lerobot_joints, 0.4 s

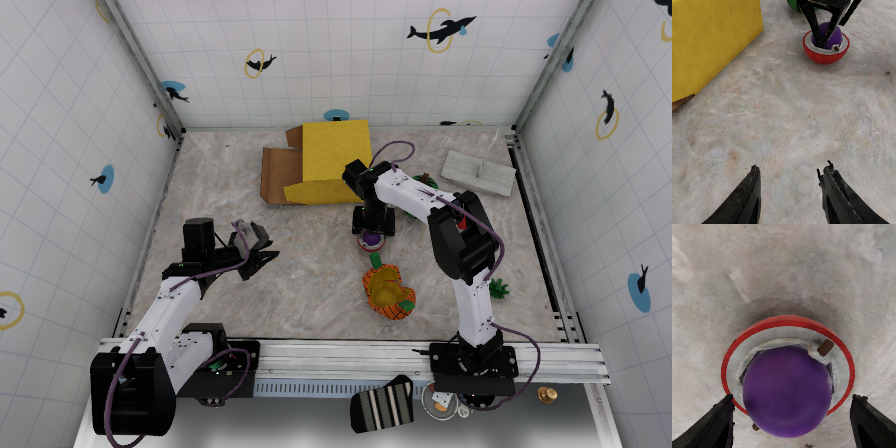R joints 38 120 92 -64 -1 40, 315 -76 56, -3 -1 -100, -7 -100 1, 62. L joints -1 54 23 -17 48 37, 233 181 131, 46 -73 -50, -84 -54 1, 32. Camera -165 -14 946, 50 4 -87, 2 -100 -3
{"right_j1.pos": 37.5, "right_j2.pos": 119.7, "right_j3.pos": 92.5, "right_j4.pos": -64.5, "right_j5.pos": -0.6, "right_j6.pos": 39.6, "right_grip.pos": 68, "left_j1.pos": -0.8, "left_j2.pos": 54.1, "left_j3.pos": 23.3, "left_j4.pos": -16.6, "left_j5.pos": 47.6, "left_j6.pos": 37.4, "left_grip.pos": 35}

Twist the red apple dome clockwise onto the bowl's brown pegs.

{"right_j1.pos": 37.6, "right_j2.pos": 118.3, "right_j3.pos": 101.5, "right_j4.pos": -76.2, "right_j5.pos": -0.4, "right_j6.pos": 39.7, "right_grip.pos": 69, "left_j1.pos": -0.8, "left_j2.pos": 54.1, "left_j3.pos": 23.3, "left_j4.pos": -16.6, "left_j5.pos": 47.6, "left_j6.pos": 37.4, "left_grip.pos": 35}
